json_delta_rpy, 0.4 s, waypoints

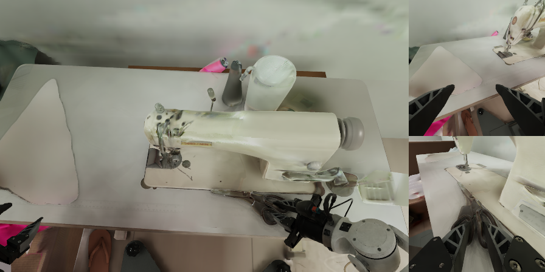R 324 -178 8, 46 65 -60, 82 -58 0, 24. L 257 414 119, 76 -29 -58, -36 -93 0, 82. Camera 101 0 777, 50 2 -87, 4 -100 0

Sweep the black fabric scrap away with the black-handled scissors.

{"right": {"position": {"x": -8.2, "y": 6.6, "z": 22.2}, "rotation": {"roll": 0.1, "pitch": 0.1, "yaw": -1.1}, "grip": 0.00}}
